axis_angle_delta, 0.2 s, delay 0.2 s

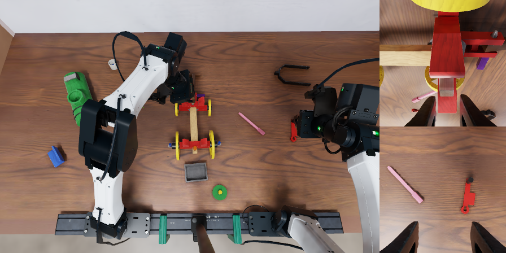R 284 -296 206, 51 -1 -86, -2 -100 0, 40. L 404 23 110, -2 -44 -90, 100 2 -3, 20. Camera 56 27 794, 34 0 -94, 0 -100 0

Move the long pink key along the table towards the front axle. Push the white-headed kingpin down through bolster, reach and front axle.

right position: 0.0 0.0 0.0; rotation: -0.53 -0.19 0.82 0.1; gripper: 4.0
left position: 0.1 0.1 0.4; rotation: -0.33 -0.86 0.39 0.6; gripper: 1.9
